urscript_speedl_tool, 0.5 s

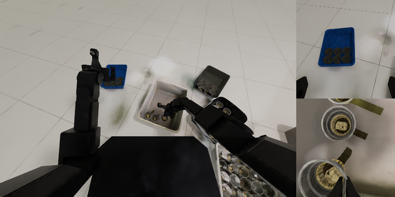R 137 717 262, -29 96 -6, 29 15 94, 4. L -243 368 389, -10 53 84, 99 14 3, 99. Base. Camera 843, 0 87 50, 100 0 0

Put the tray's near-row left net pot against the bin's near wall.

speedl(in_tool([-0.006, 0.003, 0.023, 0.01, -0.01, 0.01]), a=5) # right
rq_move(255) # right
speedl(in_tool([0.000, 0.000, 0.000, 0.00, 0.00, 0.00]), a=5) # left
rq_move(1) # left
set_base([0.000, 0.000, 0.000])
